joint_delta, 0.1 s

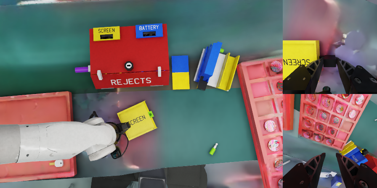R joints 56 -42 -92 -74 -97 -34 -50, 444 -470 248, 15 9 -98, -50 87 0, 32. L joints -10 -49 54 -125 8 18 -43, 238 142 25, -1 -2 -100, -42 91 -2, 32. Camera 301 -1 868, 9 5 -99, 0 -100 -5

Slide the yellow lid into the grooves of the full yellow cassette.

R500500500500500500500501 L500500500500500500500488
